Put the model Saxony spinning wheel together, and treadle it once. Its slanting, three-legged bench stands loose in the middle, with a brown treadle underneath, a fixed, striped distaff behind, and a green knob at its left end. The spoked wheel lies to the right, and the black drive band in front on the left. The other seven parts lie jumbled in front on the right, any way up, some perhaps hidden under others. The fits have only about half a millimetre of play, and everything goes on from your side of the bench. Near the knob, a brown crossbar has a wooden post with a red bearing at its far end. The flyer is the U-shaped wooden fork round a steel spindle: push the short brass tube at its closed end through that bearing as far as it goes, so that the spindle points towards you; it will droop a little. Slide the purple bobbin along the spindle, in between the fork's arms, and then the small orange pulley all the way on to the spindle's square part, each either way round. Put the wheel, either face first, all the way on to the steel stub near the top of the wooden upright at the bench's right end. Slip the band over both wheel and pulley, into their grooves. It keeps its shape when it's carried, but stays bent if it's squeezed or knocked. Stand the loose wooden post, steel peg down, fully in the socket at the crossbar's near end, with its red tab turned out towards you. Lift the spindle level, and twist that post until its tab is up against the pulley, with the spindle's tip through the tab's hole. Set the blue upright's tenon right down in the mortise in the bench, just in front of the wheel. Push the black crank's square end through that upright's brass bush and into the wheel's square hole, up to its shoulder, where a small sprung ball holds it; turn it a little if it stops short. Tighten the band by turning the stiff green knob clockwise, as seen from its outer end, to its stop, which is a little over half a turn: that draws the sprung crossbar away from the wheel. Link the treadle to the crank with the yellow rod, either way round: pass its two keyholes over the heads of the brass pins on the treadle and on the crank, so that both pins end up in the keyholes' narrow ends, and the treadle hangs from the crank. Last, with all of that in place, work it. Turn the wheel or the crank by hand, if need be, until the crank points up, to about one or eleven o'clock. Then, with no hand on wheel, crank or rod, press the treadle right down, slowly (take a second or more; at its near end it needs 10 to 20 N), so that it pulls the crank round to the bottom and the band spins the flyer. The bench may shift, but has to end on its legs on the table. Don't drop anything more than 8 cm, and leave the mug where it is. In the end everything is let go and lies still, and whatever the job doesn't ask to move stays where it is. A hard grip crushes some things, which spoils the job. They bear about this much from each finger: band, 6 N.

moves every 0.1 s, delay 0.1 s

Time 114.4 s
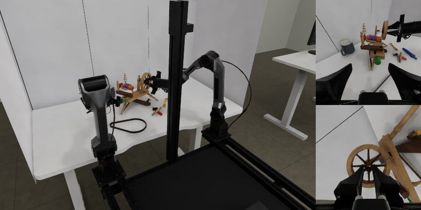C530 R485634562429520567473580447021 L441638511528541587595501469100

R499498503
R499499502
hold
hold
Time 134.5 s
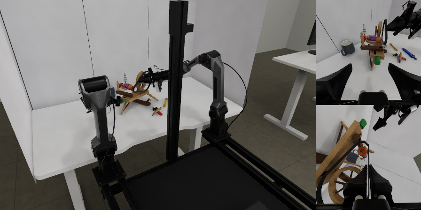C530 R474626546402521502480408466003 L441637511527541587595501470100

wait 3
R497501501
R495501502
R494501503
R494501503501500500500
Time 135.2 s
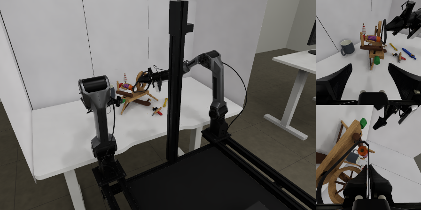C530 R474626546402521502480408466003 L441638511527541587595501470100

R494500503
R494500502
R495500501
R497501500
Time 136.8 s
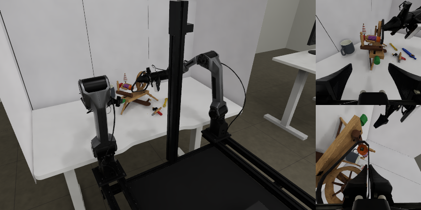C530 R471626548402521502480409465003 L441638511527541587595501470100

R495499502
R494499503
R494500503
R495500503
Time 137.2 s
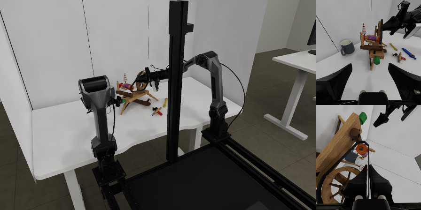C530 R470626548402520502480408465003 L441638511527541587595501470100

R495501503
R496500502
R497500501
hold
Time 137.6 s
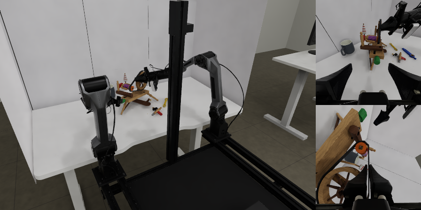C530 R468626549402520502480408465003 L441638511527541587595501470100

R499501500501500501500
R500502499
R500502499
R501502498
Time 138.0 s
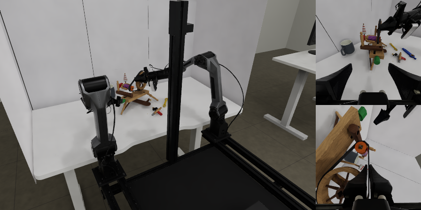C530 R467626550402520503480408465003 L441638511527541587595501470100

R501503498
R501503498
R501503497
R501503497
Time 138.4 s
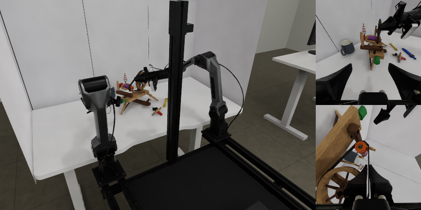C530 R467626550402519503481408465003 L441638511527541587595501470100

R501502497
R501501498
hold
hold
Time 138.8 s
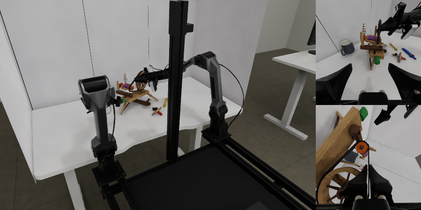C530 R468626550402520503480409465003 L441638511527541587595501470100

hold
hold
hold
R500500500500500500522
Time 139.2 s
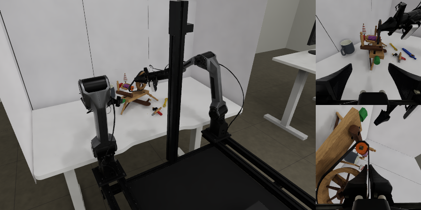C530 R468626549402520503481408465003 L441638511527541587595501470100

R500500500500500500522
R500500500500500500512
hold
hold
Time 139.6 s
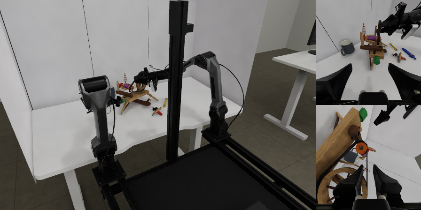C530 R468626549402520503481408465024 L441638511527541587595501470100

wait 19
R505499501
R509498502
R514497501499501500500
R519494501
R520493502495504500500
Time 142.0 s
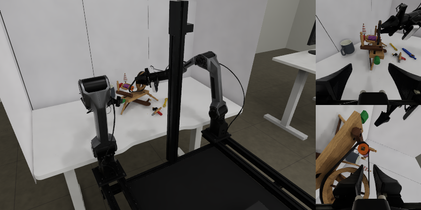C530 R470627549402520503480408466024 L441638511527541587595501470100

R519493502491507500500
R516495501484511500495
R513497502478515499495
R511501504471519499500
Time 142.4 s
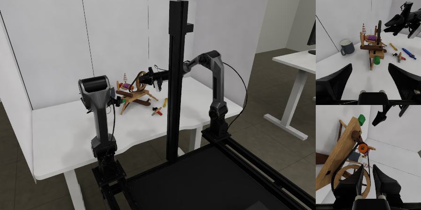C530 R475626549403521507478405478021 L441638511527541587595501470100

R509504503467522499500
R509509501464524500500
R511512500463525500500
R514515498462525500500
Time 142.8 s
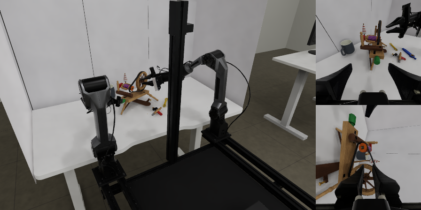C530 R478629548406528521475405517020 L441638511527541587595501470100

R516517497462525500500
R517517498463526501500
R518516499463527501500
R518514502464528502500
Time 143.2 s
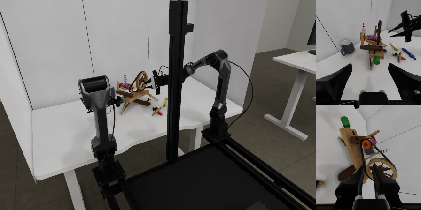C530 R483635547414540533485420559020 L441638511527541587595501470100

R517513504465528503500
R517512504465528504500
R516511504465529504500
R515510500465529505500
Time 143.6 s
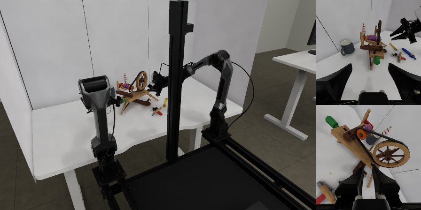C530 R488641547425553540510449585020 L441638511527541587595501470100

R514508498465529505500
R512506492465529506500
R511505488464530506500
R511506485463530505500
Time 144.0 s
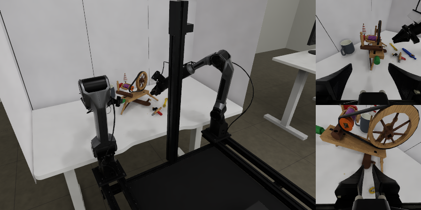C530 R494646545437567540541485590020 L441638511527541587595501470100

R511507483463530505500
R513509485463531505500
R515511487464531504500
R516511491465532504500
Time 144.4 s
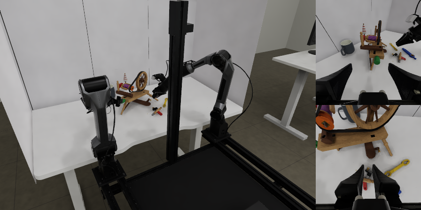C530 R498651540447579530569520569020 L441638511527541587595501470100

R517512494466533503500
R516512495467534503500
R515512494467534502500
R513511493466534502500
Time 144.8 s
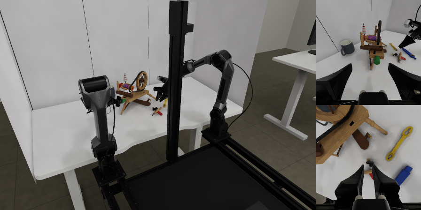C530 R504655537454587518587541528020 L441638511527541587595501470100

R512510491466534502500
R509507489465534502500
R506505488465534502500
R503501488465533503500
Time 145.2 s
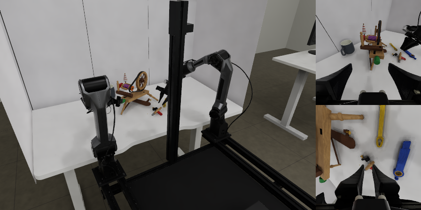C530 R508658533456590503587543477020 L441638511527541587595501470100

R501498488465532503500
R500497492476521502500
R499497496487511501500
R499497498495503500500
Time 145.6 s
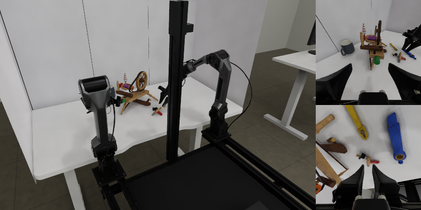C530 R508659530452587490572532439020 L441638511527541587595501470100

R499498500
R499498500
R499498501
hold
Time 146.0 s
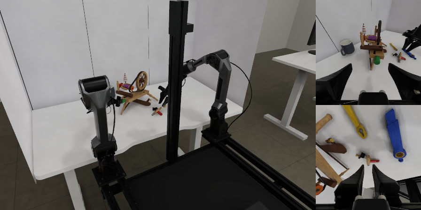C530 R508658530452587489571531437020 L441638511527541587595501470100

hold
hold
hold
hold
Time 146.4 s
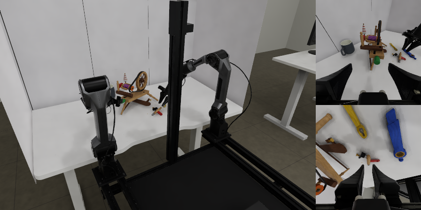C530 R508658530452587488571530437020 L441638511527541587595501470100

R498507500
R495512500
R494514500500501501500
R495512500
R496511499
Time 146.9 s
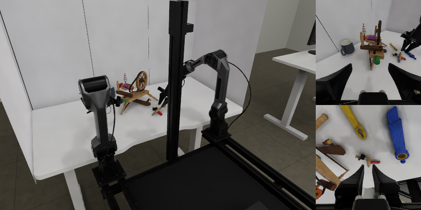C530 R507661531452587487570529435020 L441638511527541587595501470100

R497511498
R497512497
R497512498
R497512497
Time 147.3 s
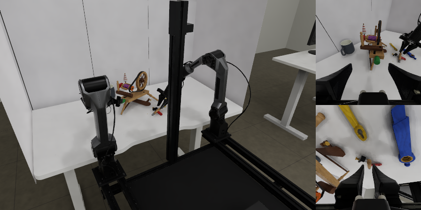C530 R505663531452587487570530435020 L441638511527541587595501470100

R498510498
R499508497
R500505497
R501504497
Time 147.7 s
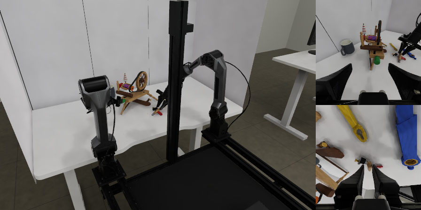C530 R505665531451586487570530435020 L441638511527541587595501470100

R501504497
R501504497
R501503498
R500502499
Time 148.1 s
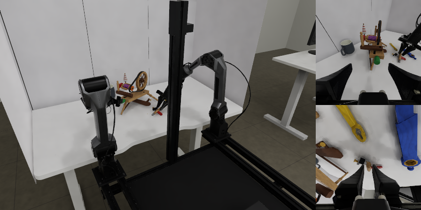C530 R505666531452587488570530435020 L441638511527541587595501470100

hold
hold
hold
R500500500500500500485
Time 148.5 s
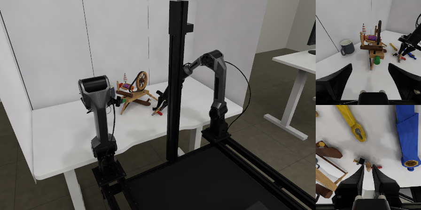C530 R505666530452587488571530436020 L441638511527541587595501470100

R500500500500500500485
R500500500500500500494
R500500500500500500494
R500500500500500500494
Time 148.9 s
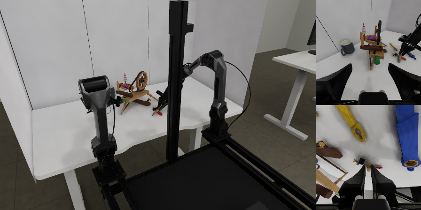C530 R505666530452587488570530436012 L441638511527541587595501470100

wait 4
R504492499
R507483499
R506478497503494498490
R503475495506489497490
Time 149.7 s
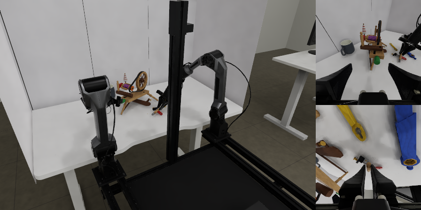C530 R505665530452587488571530436012 L441638511527541587595501470100

R498476497512483494490
R493477498515479493490
R488478501520474491490
R484479504523472490490
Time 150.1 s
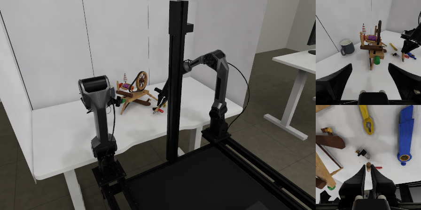C530 R504659528460591489583532455012 L441638511527541587595501470100

R479478507527471490490 L493491488502500500500
R477479509529472490490 L487483476
R472474511531473491490 L486481465
R469469512532475492490 L490484459499501500500
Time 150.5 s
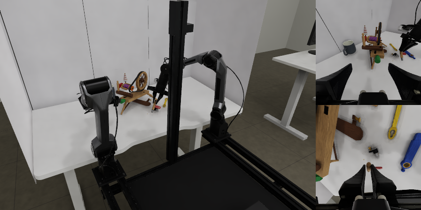C530 R497654529471596504595529496012 L439635507527539588595502470100

R464461512534477494490 L496492470
R462456511535479496490 L500497484
R460449508535481499490 L501499494
R459445505535483501490 L500499497
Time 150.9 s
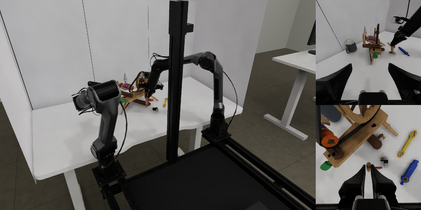C530 R484643531472591529593518533012 L437632498527540587595502469100

R461443502533487504490 L500499498
R463444500531489505490
R467451500526492506490
R471458500522494506490
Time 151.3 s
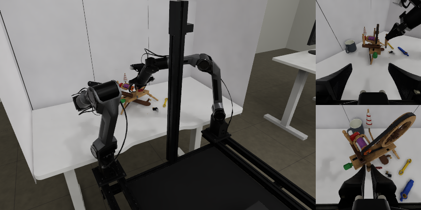C530 R472630530462578549585507553012 L437631498528540587595501469100

R478477506514497505490
R484492511509500504490
R490496511505501503490
R494494509503501504490
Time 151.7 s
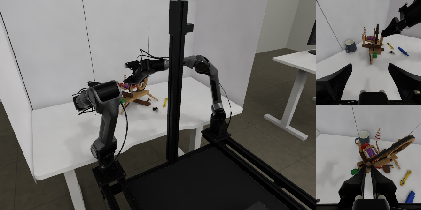C530 R464624529456568559580500560012 L437631498528540587595501469100

R497490508502502504490
R498489507502502504490
R499490507502502503490
R499490507502501503490
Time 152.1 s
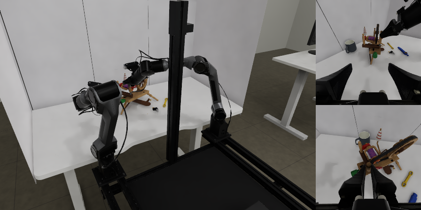C530 R462625529456567560580500560012 L437631498528540587595501469100

R499491506502501502490
R499493504
R500495502
R501498501
